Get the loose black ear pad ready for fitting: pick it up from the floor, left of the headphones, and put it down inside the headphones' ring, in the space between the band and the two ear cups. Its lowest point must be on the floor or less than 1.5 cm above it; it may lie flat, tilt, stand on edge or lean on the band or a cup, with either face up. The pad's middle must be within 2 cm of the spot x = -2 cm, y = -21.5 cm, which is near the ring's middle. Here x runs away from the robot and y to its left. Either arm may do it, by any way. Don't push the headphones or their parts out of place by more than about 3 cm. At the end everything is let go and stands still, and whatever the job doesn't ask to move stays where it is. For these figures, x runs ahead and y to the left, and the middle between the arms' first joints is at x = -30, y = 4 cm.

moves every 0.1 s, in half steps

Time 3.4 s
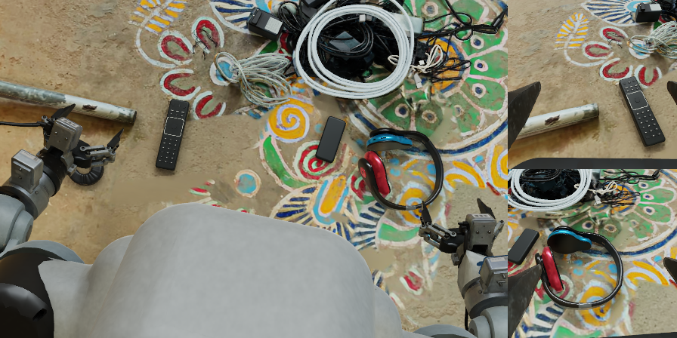C581 R588795285495562579600501505102e588697151 L427789323536558573589502455101e385705188

L488524486497502503490
L477546473491502504490
L463580458485504508475
L457598451482506509480
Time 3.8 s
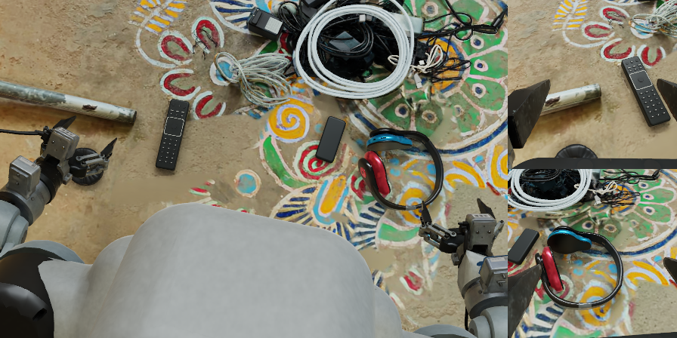C581 R588795285495562579600501505102e588697151 L422800317535564568588502453083e383705190

L455610451480506509470
L461608458482506509479
L469612464482504509475
L472614468482504509485
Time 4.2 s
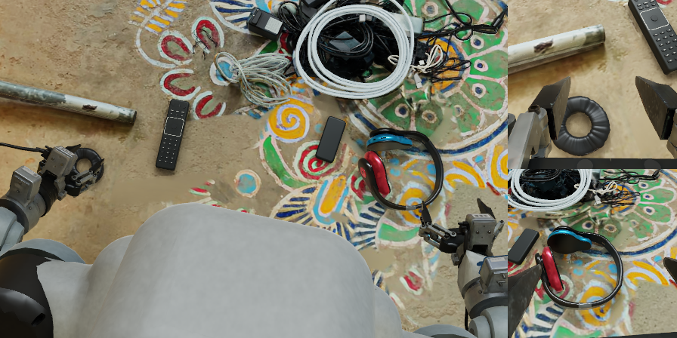C581 R588795285495562579600501505102e588697151 L416818310534573559587501450056e381707195

L480592478485504508491
L484572485489504507500
L494538493495502503500
L497514497
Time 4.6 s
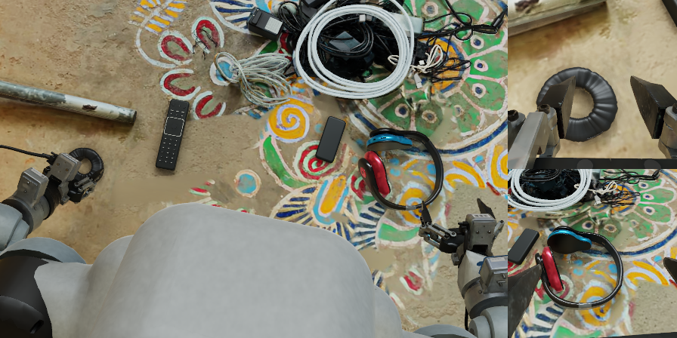C581 R588795285495562579600501505102e588697151 L413833307532579553585500448047e381713200

hold
hold
L499532496
L498562492
L498554490
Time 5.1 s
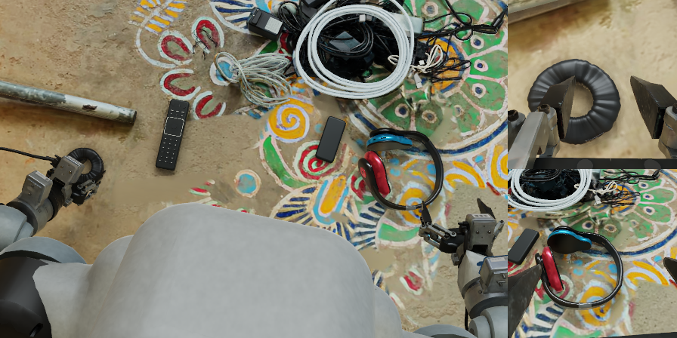C581 R588795285495562579600501505102e588697151 L413839306532579553585501448047e383716202

L499538494
L500530500
L500520500500500500462
L500510498498500500462
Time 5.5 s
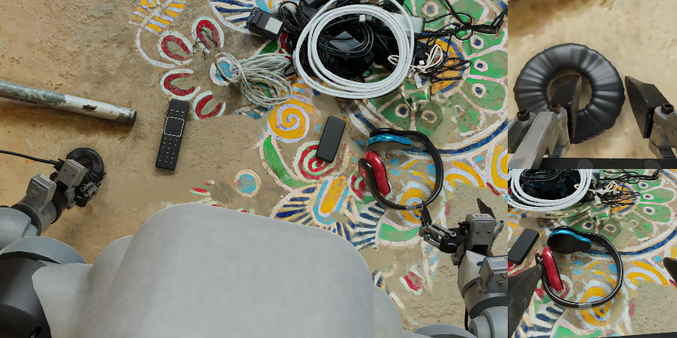C581 R588795285495562579600501505102e588697151 L412844306531579553585501448029e385719204

L500502500500502500472
L502500500500502498490
hold
hold
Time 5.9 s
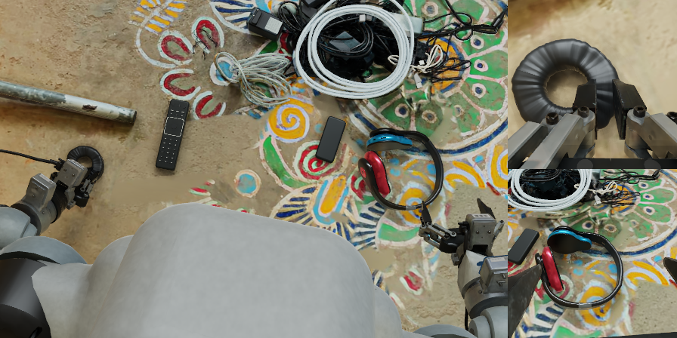C581 R588795285495562579600501505102e588697151 L413845306532579552585500447012e384719204

hold
L500478500
L500456500
L500436500
L500430500
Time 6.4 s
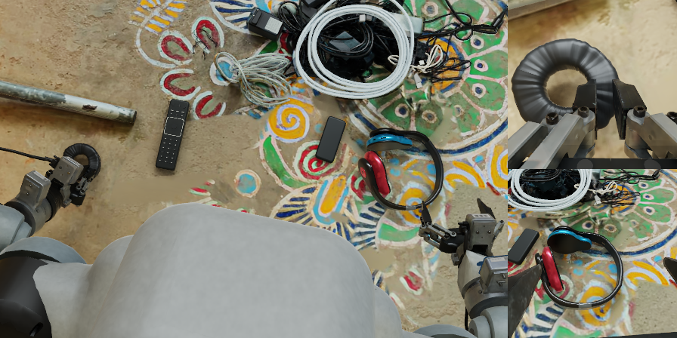C581 R588795285495562579600501505102e588697151 L413838306532579552585499447012e382715202

L502454501
L502482501
hold
hold
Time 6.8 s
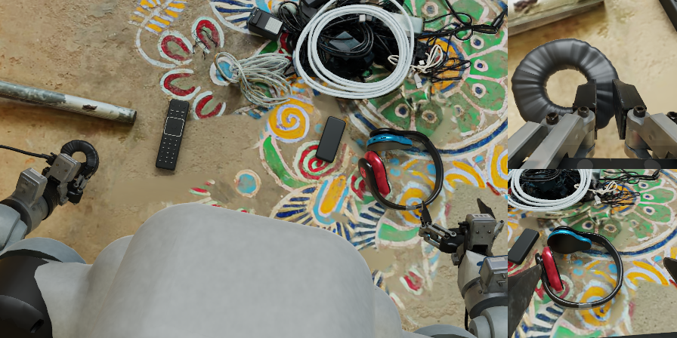C581 R588795285495562579600501505102e588697151 L413832306533579552585500447012e381712200

hold
hold
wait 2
L529490491500508500495
L557480482500518500506
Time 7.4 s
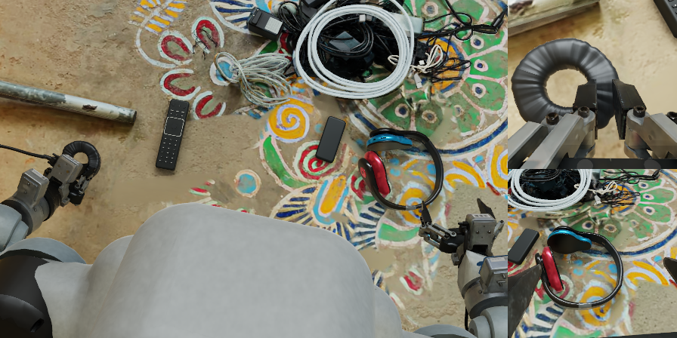C581 R588795285495562579600501505102e588697151 L416831305534579551583500444012e380711200

L598476472500528500500
L620476467500536500500
L633480463501538498500
L633484463501538498500
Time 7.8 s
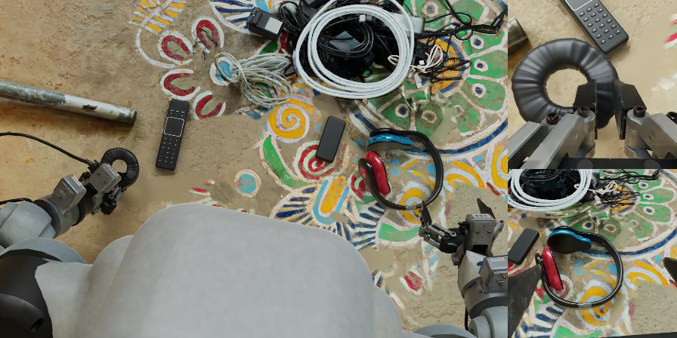C581 R588795285495562579600501505102e588697151 L435827299543579543570501429012e378709202

L636488465500538498500
L634488467500538498500
L634490467501538498500
L634494465501536498500
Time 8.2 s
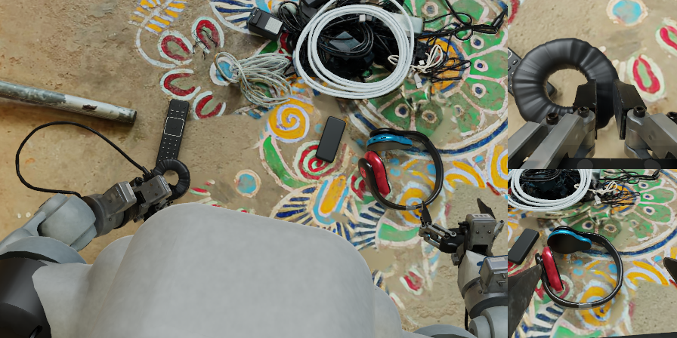C581 R588795285495562579600501505102e588697151 L460826292553579530549500413012e378714208

L634496465501536498500
L634496467501538498500
L634498467500538498500
L632500468500538498500
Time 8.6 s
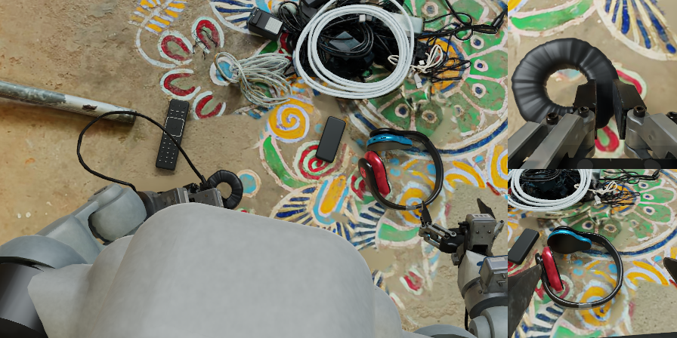C581 R588795285495562579600501505102e588697151 L486826284559579515524500403012e383725218

L632506468501538498500
L628510467502536500500
L627514465500536500500
L627514465500538500500
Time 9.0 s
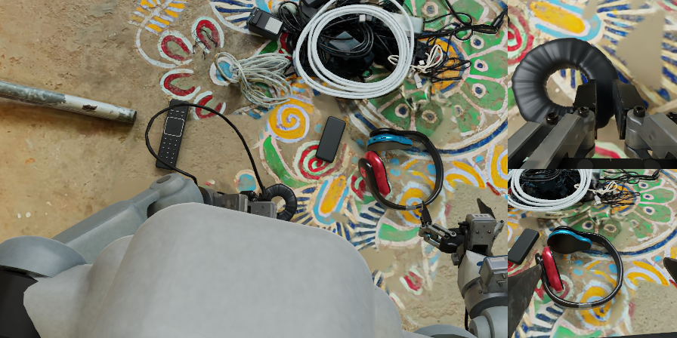C581 R588795285495562579600501505102e588697151 L515828276561579497495500400012e397738230

L624524470502524500500
L622530470502510500500
R484508500500488498495 L591546468
R467514502497478497495 L565556478
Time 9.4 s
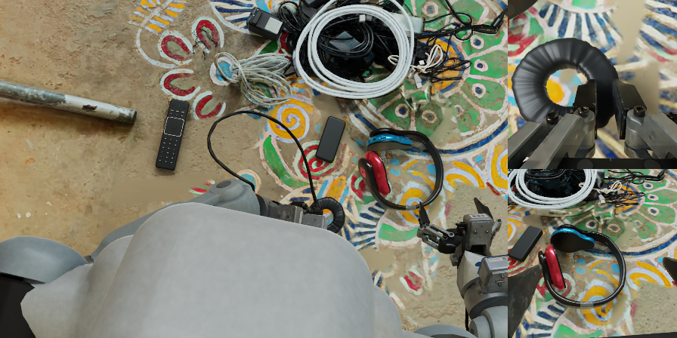C581 R587796285493562578600501508101e589697151 L536832270562578493488501401012e413746235

R451524502495466497492 L525558492
R439528504495458497492 L507546496
R437534503497454495492 L497534503
R437534503497454495492 L499524502
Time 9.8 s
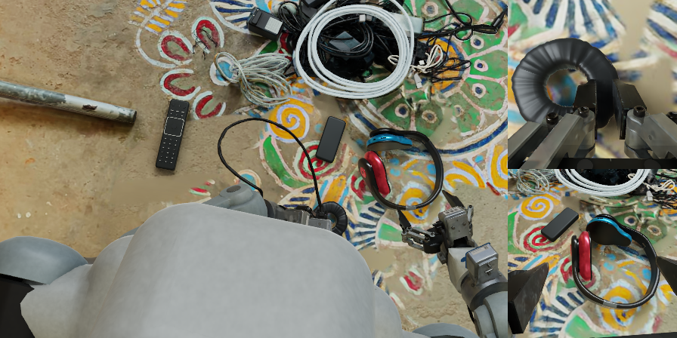C581 R574802285471565570592498539091e600697160 L539842269561579493488501401012e419748236

R439536503495456495492 L500512502500500500525
R439534504495456495492 L500506502500500500525e496500519
R439536504497454495492 L503500503500502500518e493500522
R442536506497454495492 L499502502500502502505
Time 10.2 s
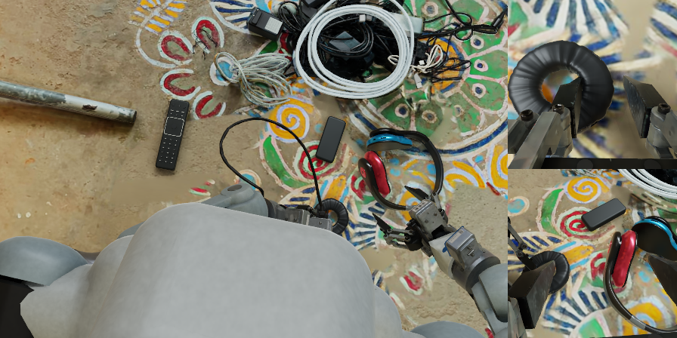C581 R561809285453569555574497567081e607702172 L539843270561579493488501401035e418748238

R444538507497456495492 L492484502
R444540507497456495492 L485464499
R444542507497456495492 L468438512501498494500
R445542509497456495492 L453422520501494487500
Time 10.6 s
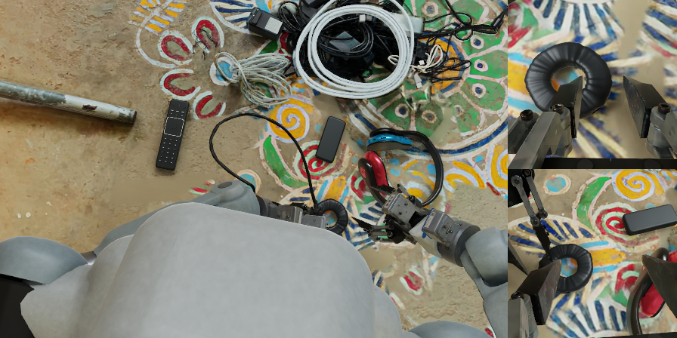C581 R549818284441572535549497587071e609712185 L534835271563578493489500401035e411746237

R449544508497456495492 L432426535501492485495
R451546510495456495492 L426428541498492484495
R453552509495456495492 L430448544499494486494
R455554511497456497492 L441464537502496489500
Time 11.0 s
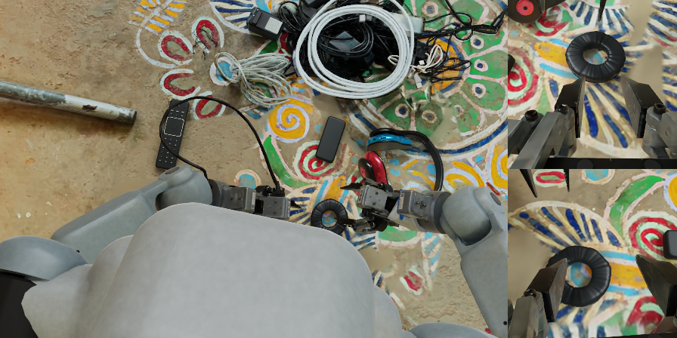C581 R540826284436575515522499598062e606723198 L522824278570571496494500400031e397739235

R469546508497466497492 L469482518
R481536507497476497492 L489494505
R493520504500488498492 L503496497
R497506503500496500492 L503498497
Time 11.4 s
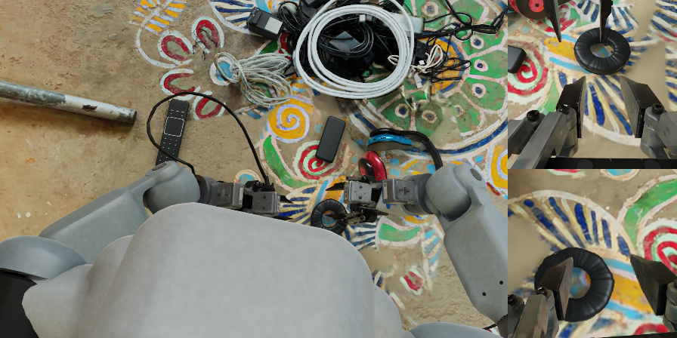C581 R535833285436576502503500600051e602729209 L517822280571570497495501400029e394737234

R502502500500498500495 L503498497
hold
hold
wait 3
R498530500
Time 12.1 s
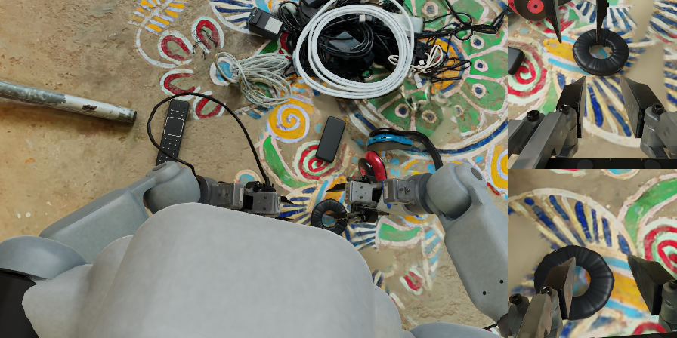C581 R536834285436576502502500600048e602730209 L518821280572570497495501400029e394737234

R496560499
R497550497
R502532500
R503528505
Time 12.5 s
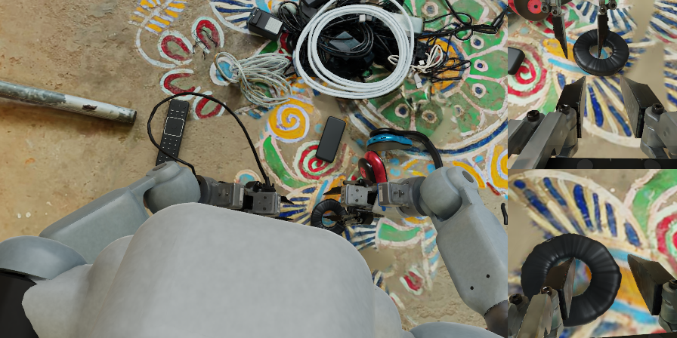C581 R535842285436576501502500600048e598733212 L518821280572570497495501400029e394737234

R500520502500502498462
R502508500498502499462
R500500502500500500472
R500500502500500500490
